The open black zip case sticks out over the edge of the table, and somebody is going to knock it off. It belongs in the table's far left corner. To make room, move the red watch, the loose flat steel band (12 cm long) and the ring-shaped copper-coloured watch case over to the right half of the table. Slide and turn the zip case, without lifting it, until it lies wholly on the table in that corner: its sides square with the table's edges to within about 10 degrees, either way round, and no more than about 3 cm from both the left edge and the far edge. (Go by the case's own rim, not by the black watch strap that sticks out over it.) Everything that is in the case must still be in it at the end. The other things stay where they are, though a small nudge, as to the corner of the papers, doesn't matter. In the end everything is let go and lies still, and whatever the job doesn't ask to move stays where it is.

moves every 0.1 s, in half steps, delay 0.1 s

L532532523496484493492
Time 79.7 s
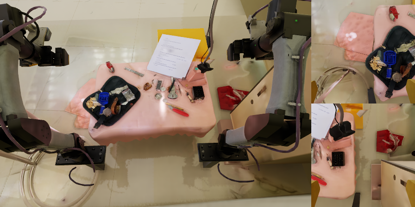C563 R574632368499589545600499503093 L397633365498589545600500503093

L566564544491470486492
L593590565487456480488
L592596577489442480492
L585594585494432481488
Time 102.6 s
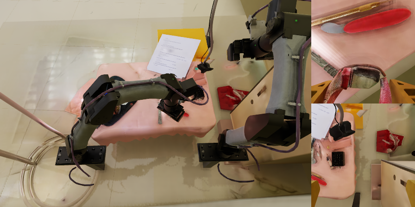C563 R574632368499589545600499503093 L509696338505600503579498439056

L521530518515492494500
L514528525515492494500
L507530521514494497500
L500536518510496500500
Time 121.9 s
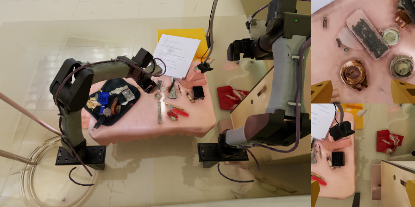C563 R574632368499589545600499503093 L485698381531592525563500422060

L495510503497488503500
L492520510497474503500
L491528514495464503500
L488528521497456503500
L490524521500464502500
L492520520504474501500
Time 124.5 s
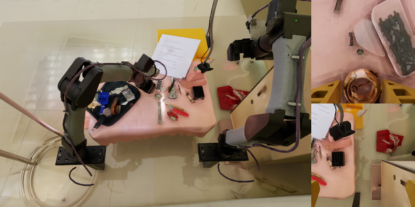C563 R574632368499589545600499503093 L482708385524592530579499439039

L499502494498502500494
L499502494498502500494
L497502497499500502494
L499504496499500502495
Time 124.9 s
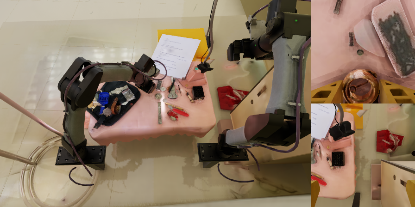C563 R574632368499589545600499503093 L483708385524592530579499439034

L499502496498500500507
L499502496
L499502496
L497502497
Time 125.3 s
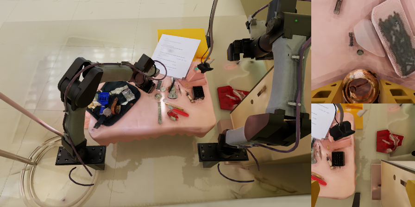C563 R574632368499589545600499503093 L483708385524592530579499439034

L499502496
L499502496
L499502496
hold
L497480497
L497458495
L498434492
L498410492
L521380485501504498500
L549352480509508494500
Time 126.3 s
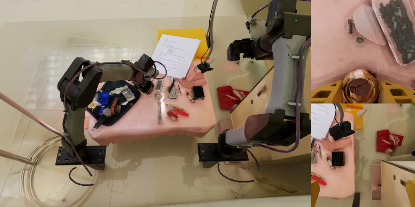C563 R574632368499589545600499503093 L480708381519595524579500438034

L554360494514506489500
L564388485515508486500
L564420477514506489500
L575438468512508489500
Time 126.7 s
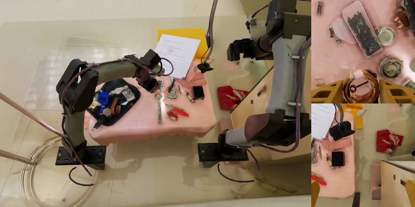C563 R574632368499589545600499503093 L487698376520595522575499434034

L591440467513510487500
L596442472513508487500
L591450477513506487500
L589462475510506489500
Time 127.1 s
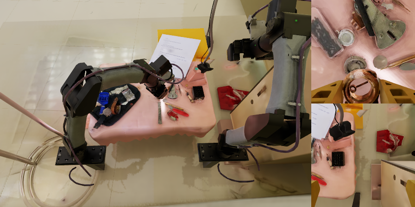C563 R574632368499589545600499503093 L499695367523595521569499428034

L585470470508506492500
L587470469508506492500
L591466469510506489500
L591464469510506489500
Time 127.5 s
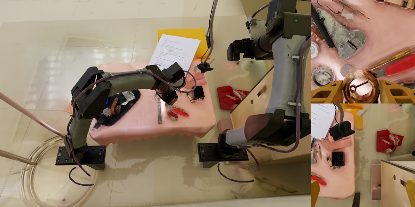C563 R574632368499589545600499503093 L510696359524595519565499424034

L589464469509506488500
L589466469509508488500
L589468467508508490500
L591468467508508490500
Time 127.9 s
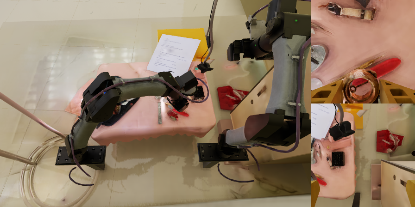C563 R574632368499589545600499503093 L521697352526595518560499420034

L590468465508508490500
L588472461508508490500
L586474462508508490500
L561472480506504490500
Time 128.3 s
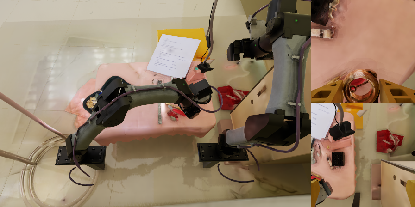C563 R574632368499589545600499503093 L535698343528595517553499415034

L543490492506500490500
L530500503506496490500
L530508505506496488500
L531502511507496486500
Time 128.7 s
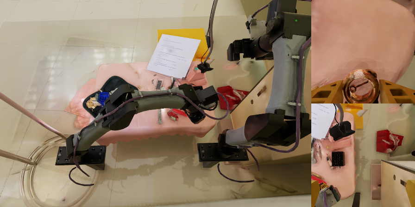C563 R574632368499589545600499503093 L539701339527595516551500414034

L533502511507496486500
L531500509507496484500
L531502509507496486500
L528502508507498486500
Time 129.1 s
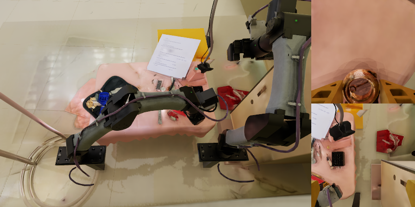C563 R574632368499589545600499503093 L539704339526595516552500414034

L531498509509498484500
L531496509509498484500
L531494509509498484500
L529496510507498486500
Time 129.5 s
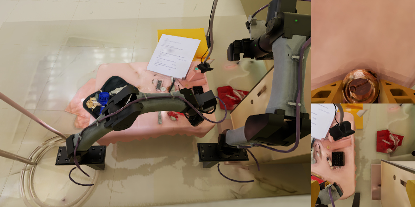C563 R574632368499589545600499503093 L539708339526595516552500415034

L525496509507498488500
L522494507506498488500
L522494507506498490500
L520494506504498491500
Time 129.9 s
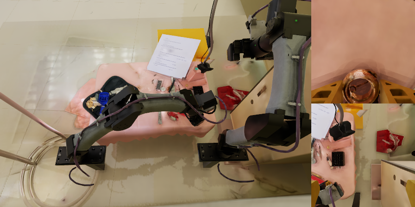C563 R574632368499589545600499503093 L540708339528594517552500415034

L520494506504498491500
L520494506504498491500
L518494506504498491500
L513494505504500493500
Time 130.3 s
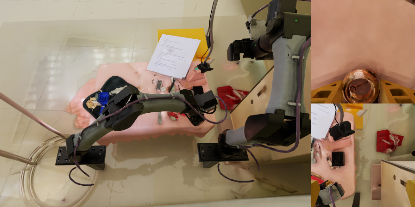C563 R574632368499589545600499503093 L541708340529594517552499415034

L509494504
L505494503
L502496501
L500496502
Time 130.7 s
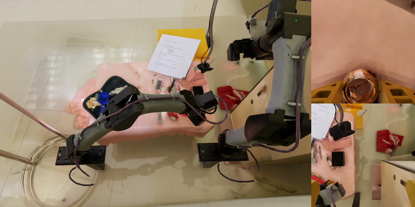C563 R574632368499589545600499503093 L543708340532593519553499415034

L500496500
L498496500
hold
L498496500
hold
L498496500
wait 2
L498480500500500500524
L498462500500500500524
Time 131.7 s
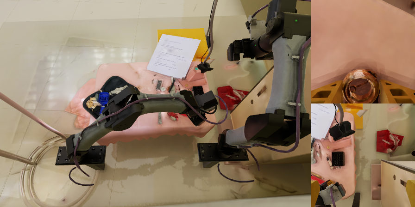C563 R574632368499589545600499503093 L543708340532593519553499415038

L498446499500500500514
L496430499
L498412500
L500396500
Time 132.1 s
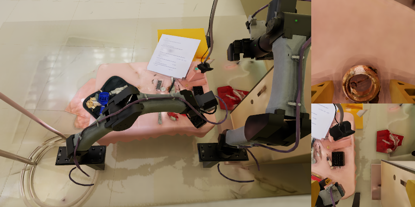C563 R574632368499589545600499503093 L542708340530594518553500415057

L507400503503500493500
L507412503503500493500
L494384508502498489500
L482352512501498487500
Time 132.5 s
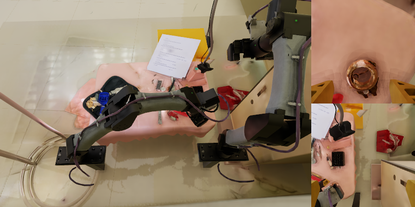C563 R574632368499589545600499503093 L541704340528594518553501415057

L442348532497492488496
L407360548493488489500
L366404568487484495493
L346450571482484500495
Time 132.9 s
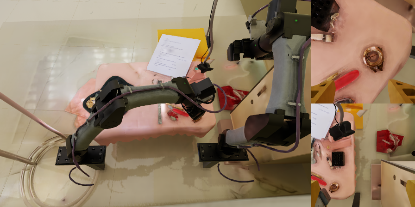C563 R574632368499589545600499503093 L533688344530593520556499417052

L346478562478486503493
L358482553478490501500
L370472551481492496494
L370464551482492494500
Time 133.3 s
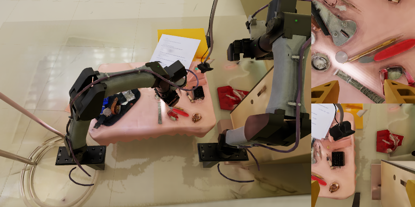C563 R574632368499589545600499503093 L508689355521597515566497425045

L364464550483492496493
L361468549481492496495
L358474543479494499493
L357478537478494501495
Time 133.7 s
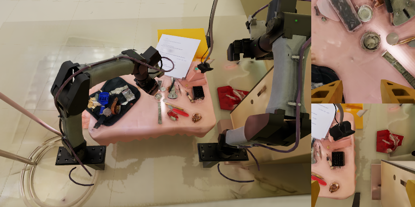C563 R574632368499589545600499503093 L483689369519598510575492434036

L356478535478494501493
L358478533478494501500
L358478535478494503494
L361480538478494503500
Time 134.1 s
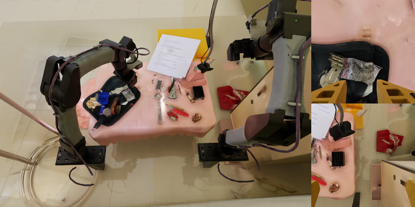C563 R574632368499589545600499503093 L457690379514599504581491443028

L366484543480494503493
L364494544478494503495
L389524528478498503500
L414548518482500502500
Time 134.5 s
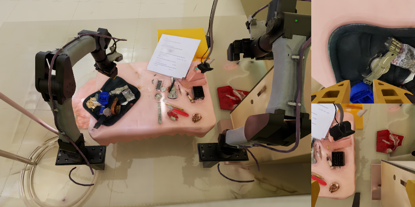C563 R574632368499589545600499503093 L434690390511599499586490451021

L449566502486504501500
L473574500489506498500
L488570501493506497500
L494564501497504497500
